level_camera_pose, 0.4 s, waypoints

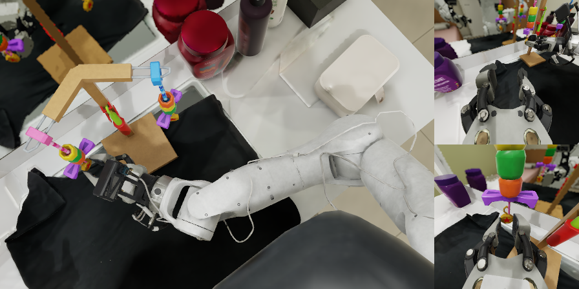R -257 828 135, -93 9 36, 36 0 93, 24. L -333 793 -117, -12 9 99, 99 0 12, 41. Camera 980, 0 98 21, 100 0 0
R436707284407509536536500593024 L417698221488509599599500512041

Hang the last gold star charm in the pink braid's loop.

R437707285407509536536500593000 L417698221488509599599500512042
